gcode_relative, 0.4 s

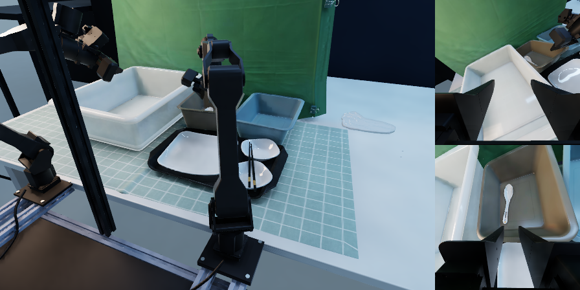R 460 -36 155, 46 34 -82, 8 -94 -34, 25. L 309 226 290, 86 -15 -49, -34 -89 -31, 64. Camera -384 -429 533, 78 33 -53, 38 -92 -1

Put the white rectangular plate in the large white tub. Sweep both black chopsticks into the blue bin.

T1 G91 G1 X-87.1 Y-68.8 Z3.1 A-8.1 B0.0 C5.3 S26.7
T2 G91 G1 X-44.3 Y-79.8 Z-46.1 A18.1 B-2.1 C-24.2 S42.4
